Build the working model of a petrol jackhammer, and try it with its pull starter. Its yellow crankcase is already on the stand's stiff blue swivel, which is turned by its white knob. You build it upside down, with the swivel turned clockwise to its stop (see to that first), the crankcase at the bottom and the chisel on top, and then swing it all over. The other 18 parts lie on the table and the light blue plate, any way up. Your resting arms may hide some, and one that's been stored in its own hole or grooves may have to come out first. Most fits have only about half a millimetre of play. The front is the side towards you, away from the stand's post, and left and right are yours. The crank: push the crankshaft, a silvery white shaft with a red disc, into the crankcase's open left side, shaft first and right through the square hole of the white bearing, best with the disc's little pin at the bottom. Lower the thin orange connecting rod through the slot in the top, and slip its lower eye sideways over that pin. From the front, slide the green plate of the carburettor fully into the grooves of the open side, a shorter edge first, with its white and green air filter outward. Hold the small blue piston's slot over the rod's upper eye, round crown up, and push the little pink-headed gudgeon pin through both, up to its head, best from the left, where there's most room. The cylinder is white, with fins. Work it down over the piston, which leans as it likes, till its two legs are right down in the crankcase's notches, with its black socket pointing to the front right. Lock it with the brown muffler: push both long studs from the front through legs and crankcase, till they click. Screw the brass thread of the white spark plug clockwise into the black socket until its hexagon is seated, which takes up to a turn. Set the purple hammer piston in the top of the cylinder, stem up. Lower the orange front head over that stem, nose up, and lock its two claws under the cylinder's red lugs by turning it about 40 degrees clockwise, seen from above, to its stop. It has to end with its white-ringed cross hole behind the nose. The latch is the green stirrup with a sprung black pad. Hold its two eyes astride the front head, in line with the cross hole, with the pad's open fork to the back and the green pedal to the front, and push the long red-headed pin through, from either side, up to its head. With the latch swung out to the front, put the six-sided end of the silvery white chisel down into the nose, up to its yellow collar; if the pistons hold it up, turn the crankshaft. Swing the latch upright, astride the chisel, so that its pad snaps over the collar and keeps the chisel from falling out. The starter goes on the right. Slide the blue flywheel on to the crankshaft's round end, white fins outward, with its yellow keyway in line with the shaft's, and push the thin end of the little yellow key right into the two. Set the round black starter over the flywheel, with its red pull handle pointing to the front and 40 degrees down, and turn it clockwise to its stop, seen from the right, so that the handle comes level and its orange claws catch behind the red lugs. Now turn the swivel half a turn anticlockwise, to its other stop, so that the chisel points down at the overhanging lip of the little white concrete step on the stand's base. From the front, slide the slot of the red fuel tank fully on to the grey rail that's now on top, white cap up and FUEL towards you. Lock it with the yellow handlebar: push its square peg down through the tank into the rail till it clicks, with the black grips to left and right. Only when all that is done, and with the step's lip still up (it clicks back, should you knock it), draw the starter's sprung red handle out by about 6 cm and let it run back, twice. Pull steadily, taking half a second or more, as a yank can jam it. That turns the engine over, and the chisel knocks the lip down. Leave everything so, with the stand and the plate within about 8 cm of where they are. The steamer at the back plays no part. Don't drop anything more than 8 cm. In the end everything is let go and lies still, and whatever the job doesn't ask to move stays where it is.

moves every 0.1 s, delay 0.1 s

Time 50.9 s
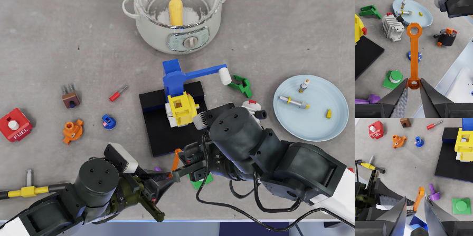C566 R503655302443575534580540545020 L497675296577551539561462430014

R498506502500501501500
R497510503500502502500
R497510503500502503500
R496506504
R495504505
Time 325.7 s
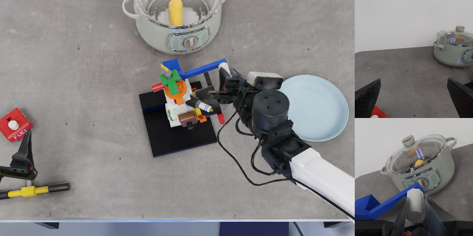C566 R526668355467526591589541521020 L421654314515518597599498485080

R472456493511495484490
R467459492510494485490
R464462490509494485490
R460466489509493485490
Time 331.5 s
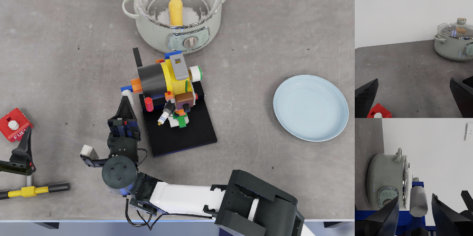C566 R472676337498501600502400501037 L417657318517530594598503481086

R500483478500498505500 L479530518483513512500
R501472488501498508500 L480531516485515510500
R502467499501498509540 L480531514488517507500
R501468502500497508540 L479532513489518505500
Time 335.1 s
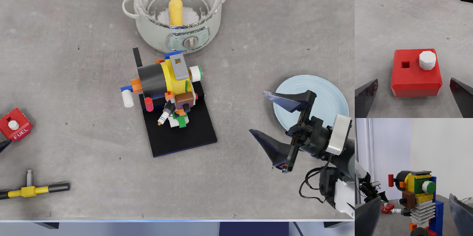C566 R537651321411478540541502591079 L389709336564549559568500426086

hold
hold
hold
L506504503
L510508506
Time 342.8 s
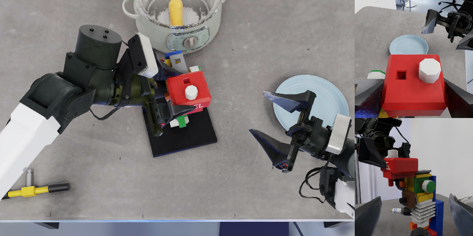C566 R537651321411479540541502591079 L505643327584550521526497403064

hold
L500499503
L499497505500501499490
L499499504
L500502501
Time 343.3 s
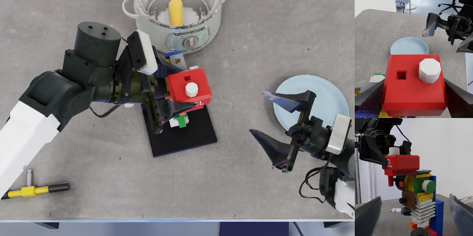C566 R537651321411479540541502591079 L505641328585548521525498403064

L500503500
L500503499
L500503499
L500503499
L500502499
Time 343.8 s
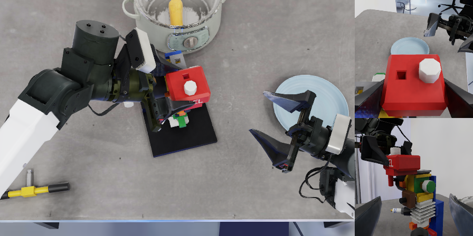C566 R537651321411479540541502591079 L505641328585548521525498403064

L501502500
hold
hold
hold
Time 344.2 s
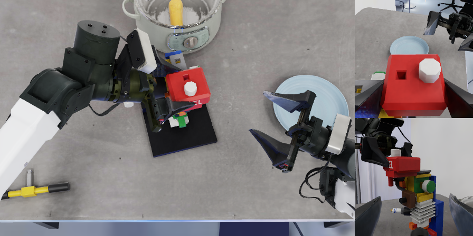C566 R537651321411479540541502591079 L505642328585549520525497403064

hold
L500498500
L499497500
L499498500
hold
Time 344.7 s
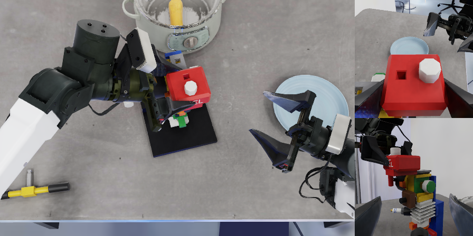C566 R537651321411479540541502591079 L505641328585548520525497403064

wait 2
L499501501
L500503502
L500502502
L500502501
hold
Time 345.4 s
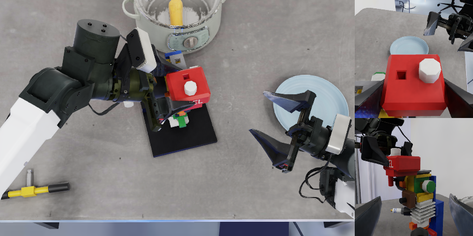C566 R537651321411479540541502591079 L505642328585549520525497403064

hold
hold
hold
hold
hold
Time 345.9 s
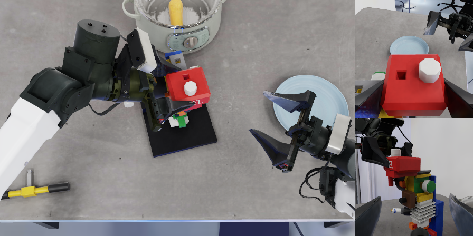C566 R537651321411479540541502591079 L505642328585549520525497403064

L499499502
L499499503
L499500503
L499502504
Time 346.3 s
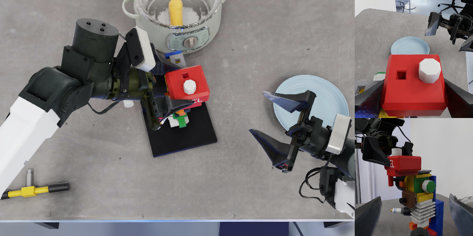C566 R537651321411479540541502591079 L504642329585548521525497403064

L499502506
L499501507
L499500507
L499500507
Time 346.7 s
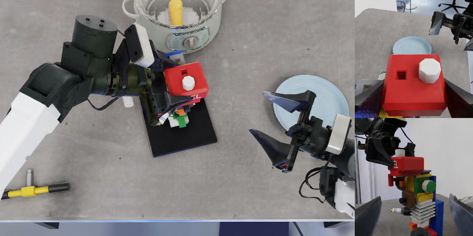C566 R537651321411479540541502591079 L504642332585548521525497403064

L499500507
L499501507
L499501507
L499500507
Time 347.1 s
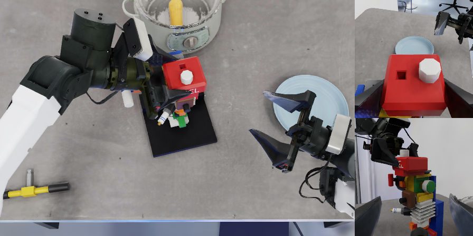C566 R537651321411479540541502591079 L503642334585548521525497403064

L499500507
L499500504
L499500504
L499500505
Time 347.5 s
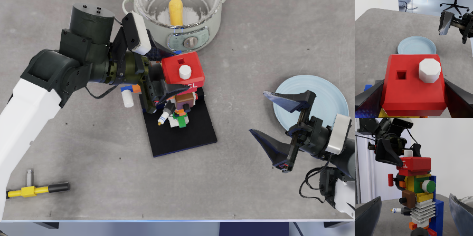C566 R537651321411479540541502591079 L502642337585549521525497403064

L499500507
L499500508
L499500507
L499500507
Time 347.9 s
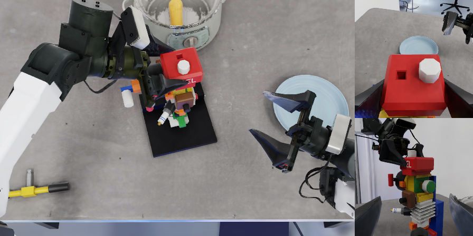C566 R537651321411479540541502591079 L502642340585549521525497403064

L499500506
L499500507
L499500507500501500490
L499500504
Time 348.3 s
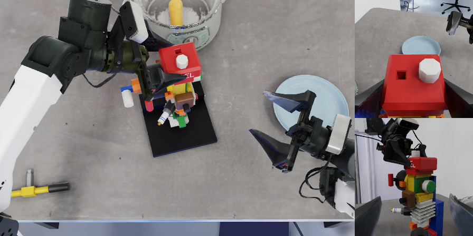C566 R537651321411479540541502591079 L501642342585549521525497403064

L500500502
L501500502
L501500502
L501500502
L501500502
L501500502
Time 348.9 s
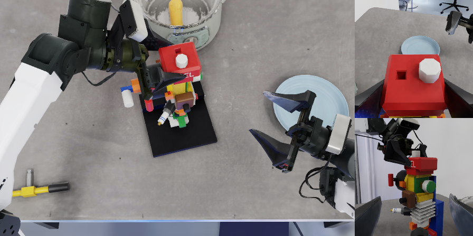C566 R537651321411479540541502591079 L501642342585549520524497403064

L501500502
L500500500
hold
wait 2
L500500500500500500514
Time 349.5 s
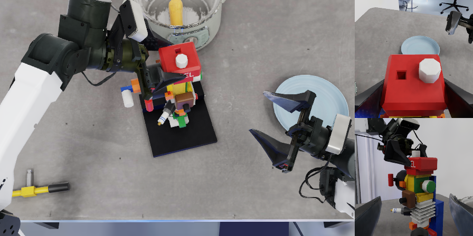C566 R537651321411479540541502591079 L501642342585549520524497403064

L500500501500500500514
L500500500500500500512
L498505498497499502500
L498506498497499502500
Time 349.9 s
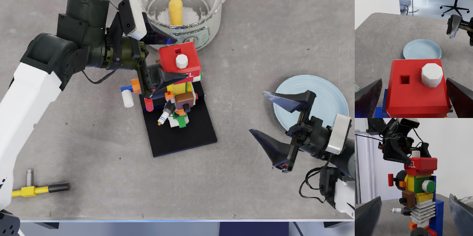C566 R537651321411479540541502591079 L501641343586547521524499403076

L498505498497499502500
L499503500
L499502500
hold
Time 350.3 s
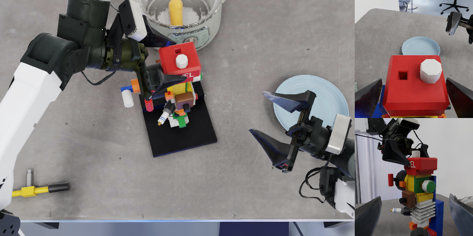C566 R537651321411479540541502591079 L501642343585549520524497403076

hold
hold
L485492497
L471484494
L464485481499500501500
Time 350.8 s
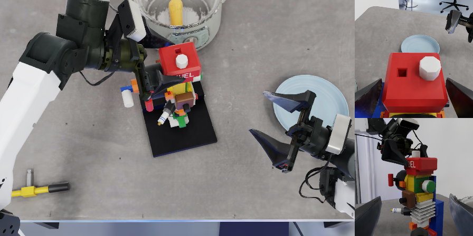C566 R537651321411479540541502591079 L496640342584550520525496403076

L465491470498500503500
L473505462497500505500
L479514460496500506500
L482523463495498508464
